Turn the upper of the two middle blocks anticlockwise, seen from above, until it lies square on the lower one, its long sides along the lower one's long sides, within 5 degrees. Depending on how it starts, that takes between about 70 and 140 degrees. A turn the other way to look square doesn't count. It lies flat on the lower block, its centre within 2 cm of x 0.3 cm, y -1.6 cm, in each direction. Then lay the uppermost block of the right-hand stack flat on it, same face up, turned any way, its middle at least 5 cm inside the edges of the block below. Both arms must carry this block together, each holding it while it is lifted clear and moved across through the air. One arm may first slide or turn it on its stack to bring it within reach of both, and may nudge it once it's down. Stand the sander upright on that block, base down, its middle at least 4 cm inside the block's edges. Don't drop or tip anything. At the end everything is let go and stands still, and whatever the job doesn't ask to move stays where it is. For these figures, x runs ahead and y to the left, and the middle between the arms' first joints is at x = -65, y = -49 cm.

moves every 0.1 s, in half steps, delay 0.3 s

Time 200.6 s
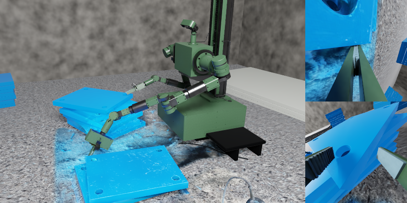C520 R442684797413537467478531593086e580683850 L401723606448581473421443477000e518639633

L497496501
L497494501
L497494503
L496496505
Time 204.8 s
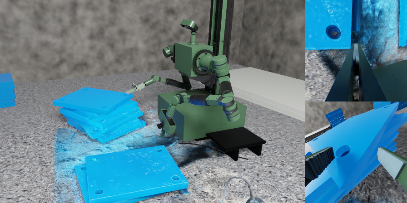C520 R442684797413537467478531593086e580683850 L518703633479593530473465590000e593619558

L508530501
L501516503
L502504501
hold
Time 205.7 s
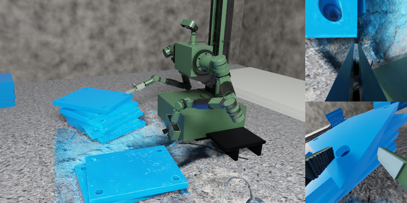C520 R442684797413537467478531593086e580683850 L524711634482594530474466590000e596621558

L501526498
L501526498
L501528498
L501526498
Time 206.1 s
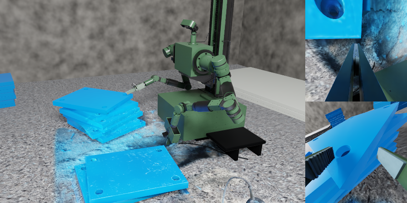C520 R442684797413537467478531593086e580683850 L523717633482594530474466590000e595623559

L503526499
L503528499503500499500
L501530498
L501526498
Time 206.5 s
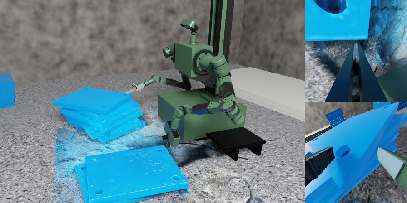C520 R442684797413537467478531593086e580683850 L523723633482594530474466590000e595625559

L494514498
L486504497
L486496497
L489494496
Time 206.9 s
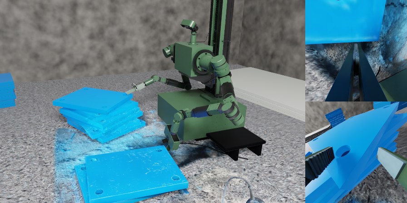C520 R442684797413537467478531593086e580683850 L523728632483594531474465590000e594627560

L487492495
L482490496
L480490501
L476486506499496502500
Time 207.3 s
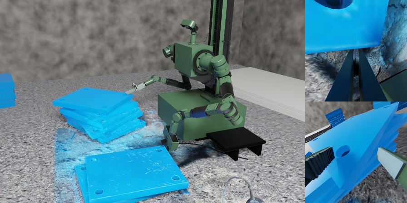C520 R442684797413537467478531593086e580683850 L522728632484594531473465590000e592627560

L471484509499494502500
L467484509501496504500
L465482508501496504500
L500500500500500500500
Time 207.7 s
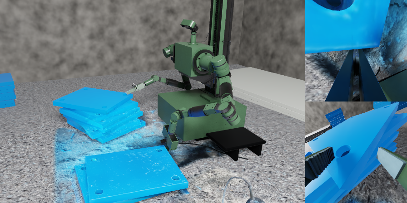C520 R442684797413537467478531593086e580683850 L521727633486594530471467590000e590627560

L500500500500500500500
L480490497
L487492502
L494496500
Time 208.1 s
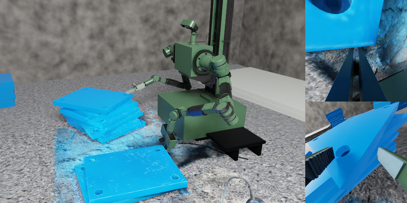C520 R442684797413537467478531593086e580683850 L519726633485594530470467589000e588627561

L497498501
L501500503
L505498504
L511496506
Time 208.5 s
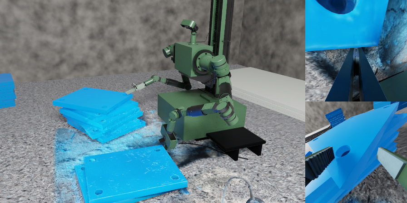C520 R442684797413537467478531593086e580683850 L519726633486594530469467589000e588627561

L509486503
L508476501
L506472500
L506472502
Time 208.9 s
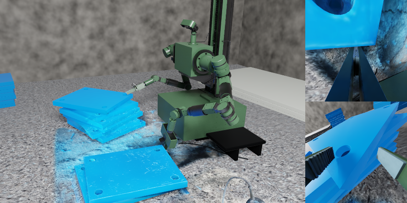C520 R442684797413537467478531593086e580683850 L520725634484594530470466589000e589626560

L504480501
L503480499
L503476499
L500472500
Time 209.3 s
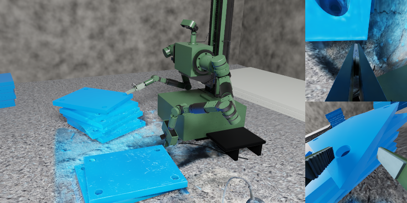C520 R442684797413537467478531593086e580683850 L520720634483594530470466589000e591624559

L500470500
L502470501
L502472501
L500476500
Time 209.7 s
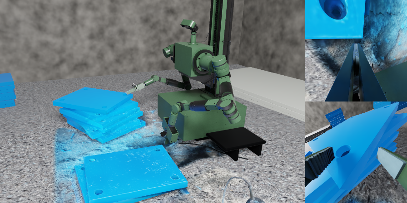C520 R442684797413537467478531593086e580683850 L521714634483594530470466589000e592622559

L501486498
L501496498
hold
hold
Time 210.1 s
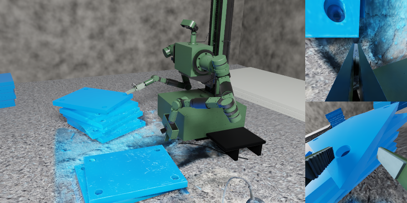C520 R442684797413537467478531593086e580683850 L521709634483594530470466589000e593621558

hold
L500512500
L500524500
L499528502
L499528502499502502500
L500520500
L502520501
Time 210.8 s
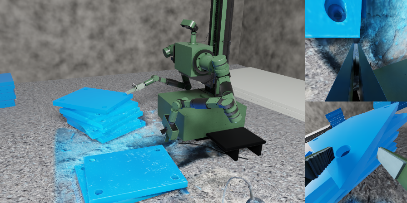C520 R442684797413537467478531593086e580683850 L521712634483594530470466589000e593621558

L501524503
L501528503
L500530500501500503500
L500520500
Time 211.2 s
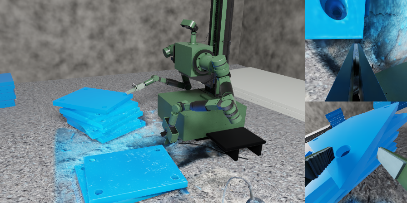C520 R442684797413537467478531593086e580683850 L521717634483594530471466590000e592624559

L502520501
L500524500
L500528500
L501528503500502500500
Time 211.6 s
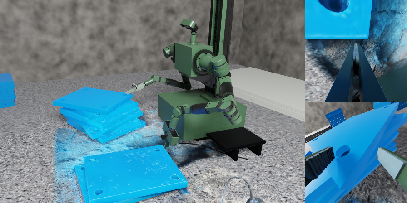C520 R442684797413537467478531593086e580683850 L521722634482594530471466589000e592626560

L501520503
L494508498
L487502495
L484496496
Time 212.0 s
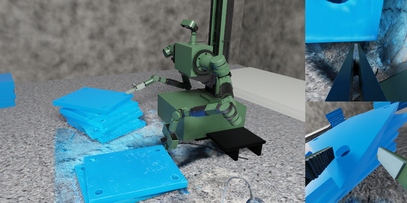C520 R442684797413537467478531593086e580683850 L521727634482594530472466590000e591628560

L486492497
L489492496
L491492497
L489490500
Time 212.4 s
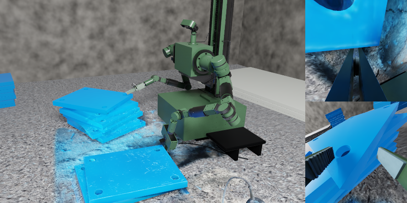C520 R442684797413537467478531593086e580683850 L519727633482594530472466590000e590628561

L486490503499498502500
L483492506
L480490508501496503500
L476488506
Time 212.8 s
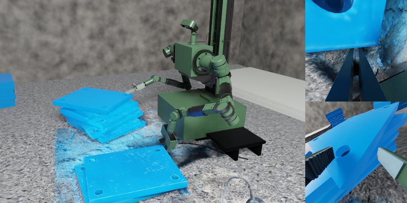C520 R442684797413537467478531593086e580683850 L519727633484594530470467590000e589627561

L476488508
L476488508501498504500
L475488506
L475486504501496503500
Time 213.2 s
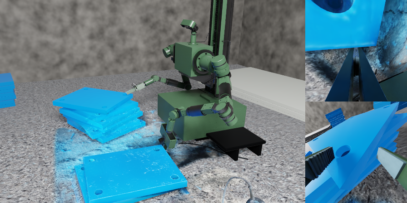C520 R442684797413537467478531593086e580683850 L518726634485594530469467589000e587628561

L473486503
L475488504
L477488504499498504500
L480490501
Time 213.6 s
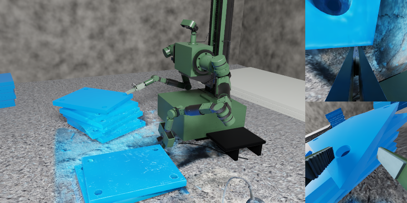C520 R442684797413537467478531593086e580683850 L515725636484594530467467588000e584628562

L480490501501498504500
L480490501
L480490501501496503500
L483490500
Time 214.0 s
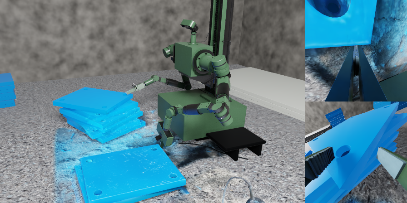C520 R442684797413537467478531593086e580683850 L513724637484594529466467588000e582628562

L489492500
L494492500
L497492503
L499492504
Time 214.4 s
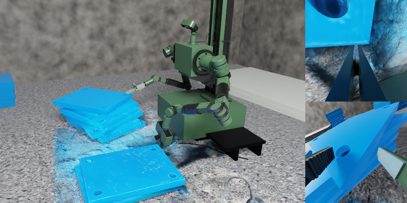C520 R442684797413537467478531593086e580683850 L511723637484594529465467587000e582628562

L501494503
L501494503
L503496503
L505496504
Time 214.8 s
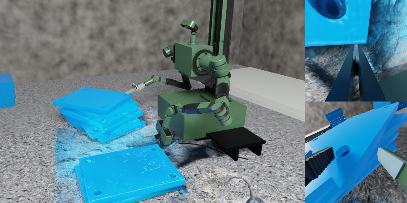C520 R442684797413537467478531593086e580683850 L511721638482594529465466587000e582628562

L506498502
hold
hold
hold
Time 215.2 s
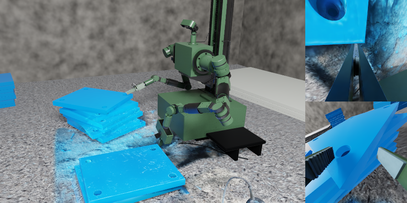C520 R442684797413537467478531593086e580683850 L511720638480594529465466587000e583628562

hold
L502510501
L506522500499502502500
L507524498
L507526498
L507528498
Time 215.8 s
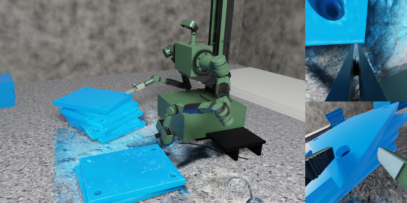C520 R442684797413537467478531593086e580683850 L511721638479593529466465587000e584628562

L509524499501502498500
L499512497
L487504495
L487498495
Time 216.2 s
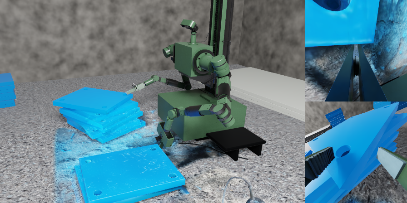C520 R442684797413537467478531593086e580683850 L512727637479593529467465588000e584630562

L489492496
L489490496
L491492497
L487492500
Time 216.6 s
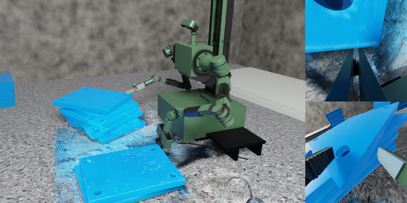C520 R442684797413537467478531593086e580683850 L512727637481594530466465588000e583630563

L484492503499498502500
L480490501
L480488503499496502500
L477488504
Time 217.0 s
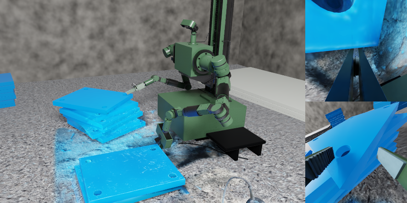C520 R442684797413537467478531593086e580683850 L512727636483594529465467588000e582629563

L475488504
L476488502501498504500
L476488502
L476488502501496504500
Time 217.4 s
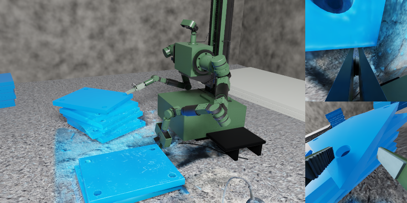C520 R442684797413537467478531593086e580683850 L510726637483594528464467587000e579629563

L476488502
L476488502
L477488500499498502500
L481490499
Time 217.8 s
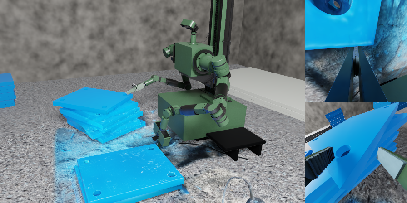C520 R442684797413537467478531593086e580683850 L507725638483594529462467586000e578629564

L481490499
L481490499501498504500
L481492499
L489492500
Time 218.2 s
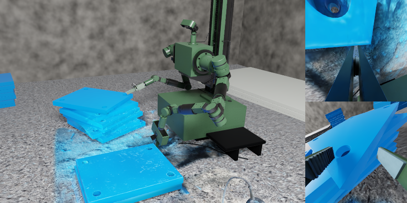C520 R442684797413537467478531593086e580683850 L505724639483594528462467586000e575629565

L495492502
L497492501
L499494502
L499494502
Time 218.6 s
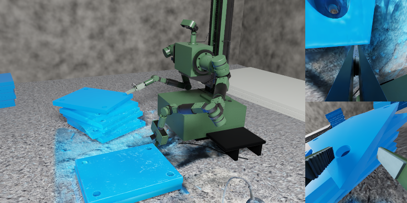C520 R442684797413537467478531593086e580683850 L504723640482594528461467586000e575629565

L501494503
L503494503
L505496504
L506498502
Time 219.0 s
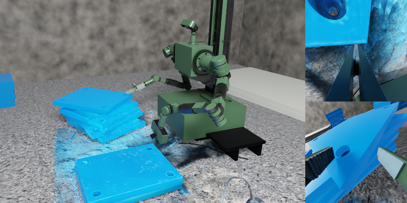C520 R442684797413537467478531593086e580683850 L504721640480594528462466586000e576629564

hold
hold
hold
hold
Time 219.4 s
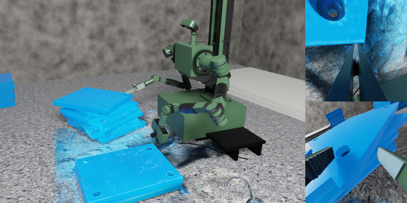C520 R442684797413537467478531593086e580683850 L504720640479594528462466586000e577629564

L502490501
L503478503
L503472503
L501472503
L501472503
L503472503
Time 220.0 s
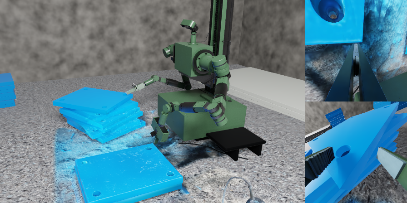C520 R442684797413537467478531593086e580683850 L504718640478593528462465586000e577628564

L504474501
L499474504
L493474506500498500500
L493474508
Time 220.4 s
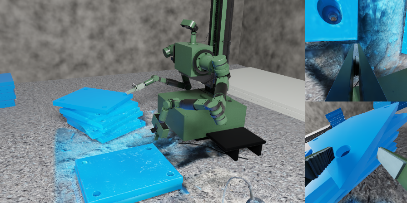C520 R442684797413537467478531593086e580683850 L504711641478593528462465586000e577625563

L494474511500498500500
L494472511
L493472508
L493476506502498501500
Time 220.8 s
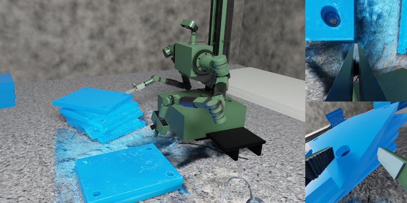C520 R442684797413537467478531593086e580683850 L503706642477594527460466585000e576623562

L490480509502496501500
L487480512503494499500
L484478513503494499500
L484480513502494501500
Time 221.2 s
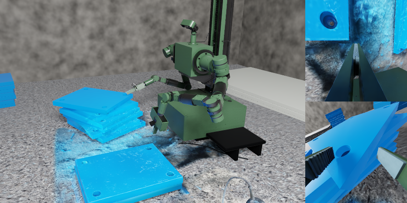C520 R442684797413537467478531593086e580683850 L501701644477593528459465584000e573622563

L486480514502494501500
L486480514502494501500
L484480513502494501500
L491488507
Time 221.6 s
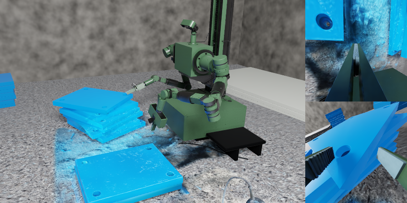C520 R442684797413537467478531593086e580683850 L498696647476593528455463581000e570621564

L490488509502498501500
L485486512502494501500
L482484515502494501500
L482484515503496499500
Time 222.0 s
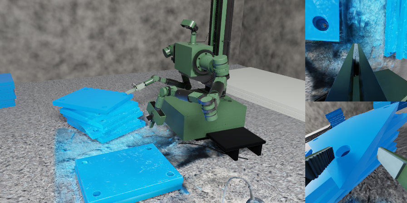C520 R442684797413537467478531593086e580683850 L496693649474592529453462580000e567620565

L482484515503494499500
L481482517502494501500
L481482517502496501500
L484486513502496501500
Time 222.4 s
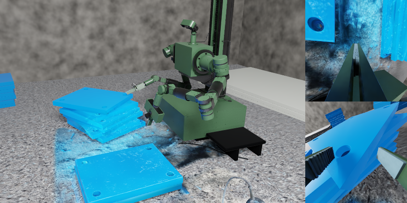C520 R442684797413537467478531593086e580683850 L492690652473592529449461576000e563619566

L485486512502494501500
L483486513
L482484515502496501500
L482482515503494499500
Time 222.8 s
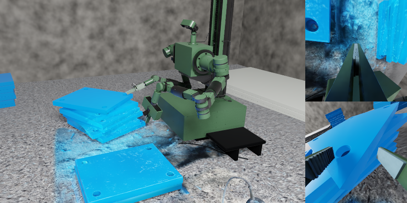C520 R442684797413537467478531593086e580683850 L489687655472591530446459574000e559618568

L482484515503494499500
L481484517502494501500
L482484515502494501500
L485486512
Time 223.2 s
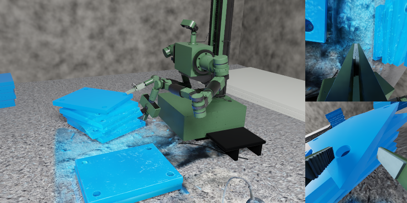C520 R442684797413537467478531593086e580683850 L484683658471591530443458571000e556617570

L484486513502496501500
L482486515502494501500
L482484515502494501500
L482484515503494499500
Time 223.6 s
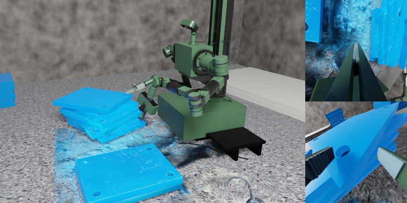C520 R442684797413537467478531593086e580683850 L481680661469590530441457569000e552616572

L482486515503494499500
L479486516502494501500
L479484516502494501500
L485488512
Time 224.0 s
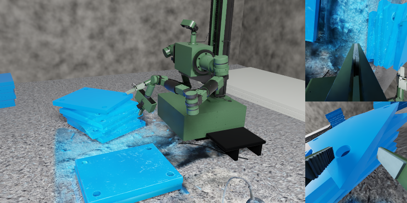C520 R442684797413537467478531593086e580683850 L477677664468590530437456564000e548615574

L485490512500496500500
L481492512500496500500
L476492514502496501500
L476492514503494499500
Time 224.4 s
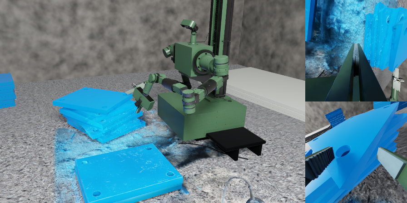C520 R442684797413537467478531593086e580683850 L473674667467590530435456562000e544614577

L478492513
L477490515502496501500
L477490515502494501500
L486494510
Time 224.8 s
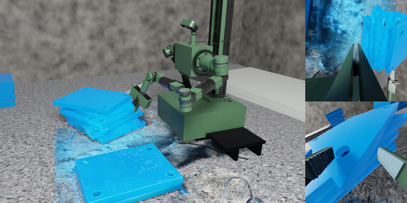C520 R442684797413537467478531593086e580683850 L468673669466589529433455559000e540613580

L484498509
L477500511502498501500
L474498512
L474498512500496500500
